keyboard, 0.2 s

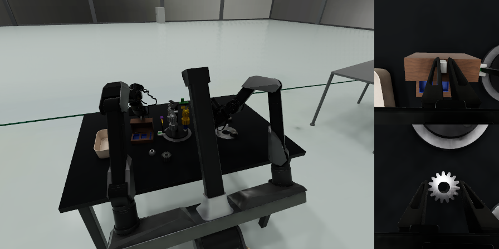R 75 607 885, -55 78 30, 46 -2 89, 42. L -264 555 980, -7 78 62, 99 0 10, 10. Camera 680, 0 53 85, 100 0 0

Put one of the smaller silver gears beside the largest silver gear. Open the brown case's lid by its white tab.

R> a14 f3 s12 x12 L> a2 f3 w11 k1 x3
